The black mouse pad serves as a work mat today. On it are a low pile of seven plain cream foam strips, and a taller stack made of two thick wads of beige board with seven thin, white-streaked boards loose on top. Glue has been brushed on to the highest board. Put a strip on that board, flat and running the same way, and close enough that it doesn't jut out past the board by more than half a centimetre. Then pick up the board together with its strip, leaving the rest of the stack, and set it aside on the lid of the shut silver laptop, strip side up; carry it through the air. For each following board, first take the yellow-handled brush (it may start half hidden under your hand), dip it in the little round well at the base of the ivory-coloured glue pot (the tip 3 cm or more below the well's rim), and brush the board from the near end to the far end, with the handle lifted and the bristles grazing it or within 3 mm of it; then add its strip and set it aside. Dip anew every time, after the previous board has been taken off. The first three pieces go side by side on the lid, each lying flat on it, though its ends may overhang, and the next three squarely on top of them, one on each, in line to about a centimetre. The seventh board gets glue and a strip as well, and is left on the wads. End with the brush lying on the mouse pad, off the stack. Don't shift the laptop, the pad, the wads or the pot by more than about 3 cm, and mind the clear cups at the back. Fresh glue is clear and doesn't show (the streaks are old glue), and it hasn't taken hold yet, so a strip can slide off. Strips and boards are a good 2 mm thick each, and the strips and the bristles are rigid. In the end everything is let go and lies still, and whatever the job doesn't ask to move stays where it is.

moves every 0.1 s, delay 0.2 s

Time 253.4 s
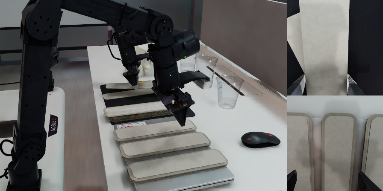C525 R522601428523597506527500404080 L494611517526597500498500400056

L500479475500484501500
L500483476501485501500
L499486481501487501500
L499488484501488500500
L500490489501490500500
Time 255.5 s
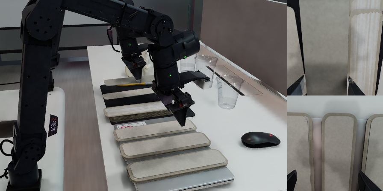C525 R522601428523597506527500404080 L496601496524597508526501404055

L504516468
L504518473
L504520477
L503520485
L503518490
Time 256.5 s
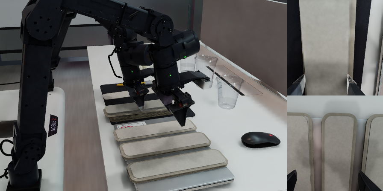C525 R522601428523597506527500404080 L498616480525597508527501404055

hold
L501501500499501500514
L501501500499501500512
L500501500499500500507
hold
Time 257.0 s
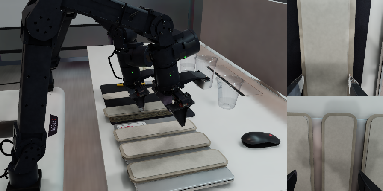C525 R522601428523597506527500404080 L498617479525596508527501404067

hold
hold
L500491500
L500484500
L497476509501501497469
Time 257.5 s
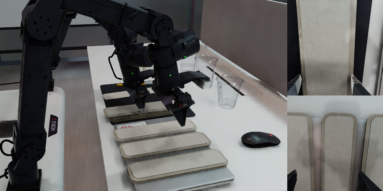C525 R522601428523597506527500404080 L498617480525597507527500404067

L494473517502501495469
L492483528503501492481
L491494534503501490500
R498501507 L493500536503500488500
R495502514 L496498533503501487500
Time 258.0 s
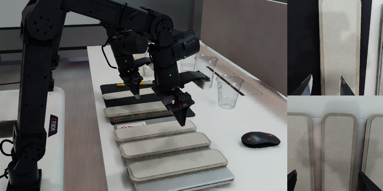C525 R522601428523597506527500404080 L493609488532594508525500403036

R492503524 L496498533503501487500
R492504530 L495498533503501487500
R491504533 L495498533503501487500
R491504532 L496498533503501487500
R492503532 L496498533503501487500
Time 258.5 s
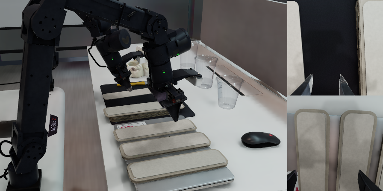C525 R517602439523597506529500404080 L488609505548587512524500403036

R492503532500503500500 L495498533503501487500
R491504532 L495497533503501487500
R490504531 L495497533503502487500
R490504531 L495497533503502487500
R490504531 L495498532503502487500
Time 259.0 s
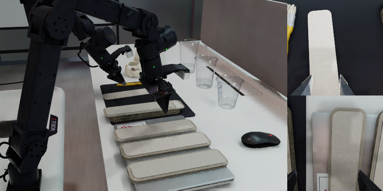C525 R512604456523597507528500404080 L482610521563576515523500403036

R490504530 L495498531503502487500
R490504528 L496497529503502488500
R494503517 L499496517502502492500
R495502514 L500496512502503493500
R496502514 L499498513501502493500
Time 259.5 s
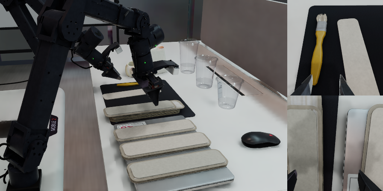C525 R506606470523597507528500404080 L478610537575564519523501403036

R495502515 L498498514501502494500
R495502512 L499497510501502495500
R497501509 L501497504501502496500
R498501506 L502498500
R498502505 L503497499
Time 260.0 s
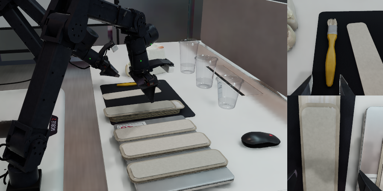C525 R504607477523597506527500404080 L476610542579558518521501402036

R499501505 L503498499
R499501506 L502498499
R498501506500501499500 L502498499
R499501503 L502499499
hold
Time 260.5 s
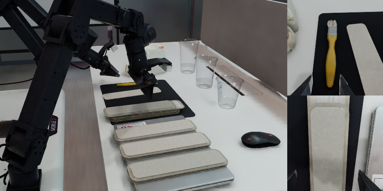C525 R503607481523597506527500404080 L476609542580557518521501402036

hold
hold
hold
hold
hold
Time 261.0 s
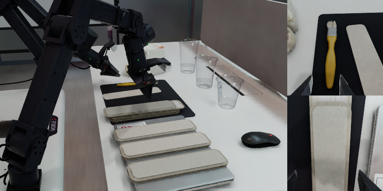C525 R503607481523597506526500403080 L477609542580557518521501402036

hold
hold
R497505499 L504505501
R494510498 L509510501
R491513498 L515515501499501500500
R492509500 L517516502
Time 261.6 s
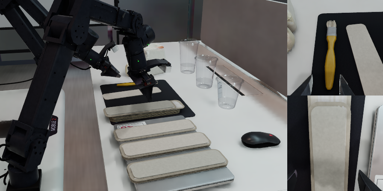C525 R502610480523597505526499403080 L478611542580558518521501402036

R494505500 L515511501500502498500
R496504500 L513507501500501497500
R497504500 L511507501
R498504500 L509508501
R498501500 L507504500
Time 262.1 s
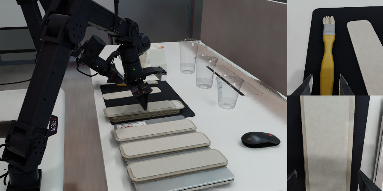C525 R499615479523597505526499403080 L484619542580558516519501402036

R499500500 L505503501
R499501500 L504504501
R499502499 L503506501
R499501499 L503505501
R499502500 L502503500
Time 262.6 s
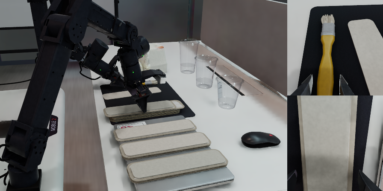C525 R499617479523597505526499403080 L486622543580558516519501402036

R500502500 L500502500
L499502500
L498502501
L498502501
L498502500
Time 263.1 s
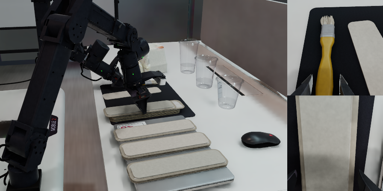C525 R499618480524597506526500403080 L487622543581557516519500402036

L498502500
L498502500
L498502500
L499502500
L499502500
L499502500
L499502500
L499502501
L499502501
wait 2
R500500500500500500483 L499501500500501501464
R500500500500500500483 L499501500500501501464
R500500500500500500491 L498501501501500501479
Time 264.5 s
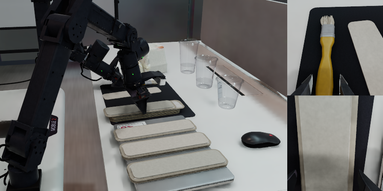C525 R499618479524597506526500403073 L487622542581557515518500402021

R499501500500500500495 L499501501501500500479
R500501500500500500495 L499501501501500500479
R500501500500500500495 L499501501
R500500500500500500505
hold
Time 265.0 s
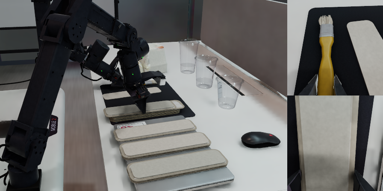C525 R499618479524597506526500403069 L487622542581557515518500402021

L498499500
L497496500
L496491500
L498486499
L501486499
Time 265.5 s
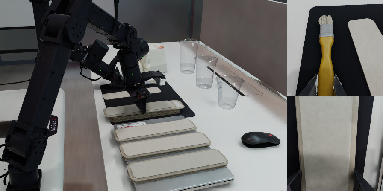C525 R499618479524597506526500403069 L485622543580558516519502402021

L505484498499500497490
L507482497498500495490
L507481498498500495490
L507481497499501494490
L507481497499501494490
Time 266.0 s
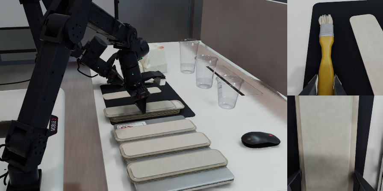C525 R499618479524597506526500403069 L482620543577561517519503402021

L508481497499500494490
L508484497498500495490
L510486498498500494490
L510487498498500494490
L511486498499500494490
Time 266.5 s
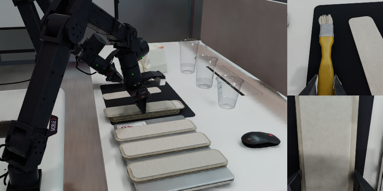C525 R499618479524597506526500403069 L481618543577562517519503402021

L511486497499501494490
L510486498498501493490
L508489498498500494490
L505493498499500496490
L503497499
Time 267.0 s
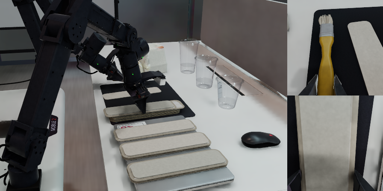C525 R499618479524597506526500403069 L483615543580558516519501402021

L502498500
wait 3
R500496500
R499492500
R500483499
R501476498
